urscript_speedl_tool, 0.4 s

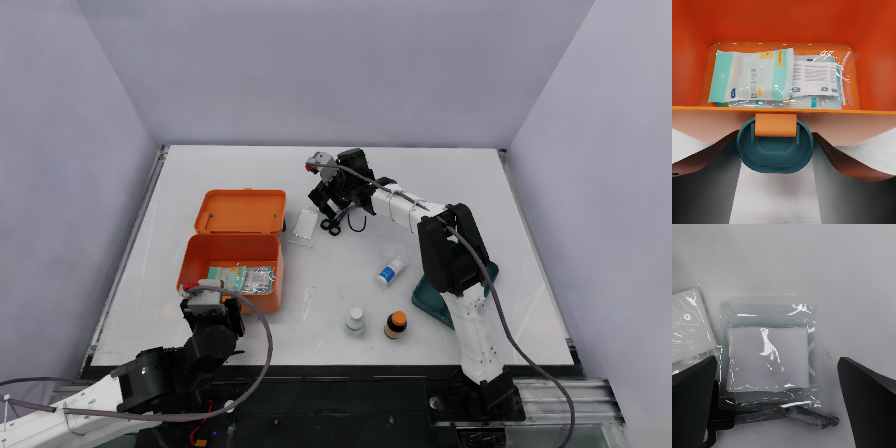R -2 788 624, -55 63 55, 56 -20 80, 86. L -228 733 278, -2 33 94, 100 -2 2, 49. Camera 839, 1 83 56, 100 -2 0

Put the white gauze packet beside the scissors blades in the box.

speedl(in_tool([-0.023, -0.006, 0.018, 0.00, 0.00, 0.00]), a=5) # right
rq_move(0) # right
speedl(in_tool([0.000, 0.000, 0.000, 0.00, 0.00, 0.00]), a=5) # left
rq_move(240) # left
